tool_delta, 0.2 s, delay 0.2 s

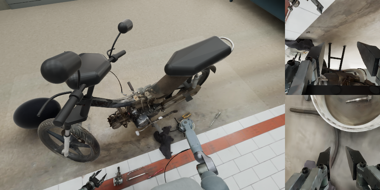R 370 1413 519, 1 96 27, 58 21 -79, 24. L -302 1253 107, 39 67 63, -85 0 52, 49. Camera 1493, 0 83 55, 100 0 0

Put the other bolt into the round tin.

R503502514500500500499 L500500500500500500501
